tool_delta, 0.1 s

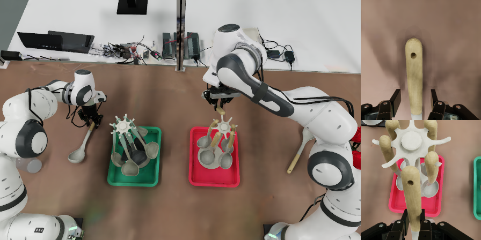R 174 887 469, 3 95 -30, -100 0 -10, 21. L -481 1245 534, -10 92 -38, 96 0 -27, 50. Camera 1267, 1 91 42, 100 -2 0

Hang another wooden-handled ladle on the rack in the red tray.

R500500500500500500480 L501499499500500500501
